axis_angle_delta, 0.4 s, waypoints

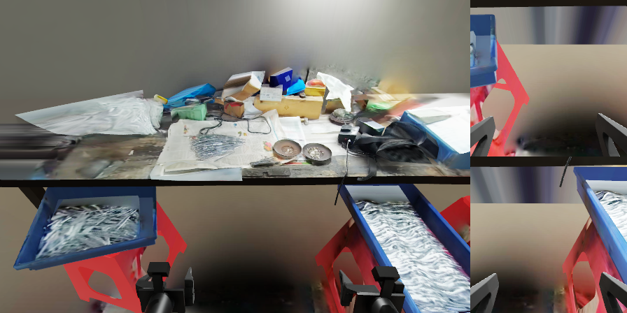R 437 -249 -21, 93 -1 -37, -1 -100 0, 89. L 443 243 -28, 92 1 -39, 0 -100 0, 89. Base. Camera 159 61 605, 77 2 -63, 2 -100 -2

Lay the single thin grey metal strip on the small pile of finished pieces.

base: 1.9 0.0 0.0
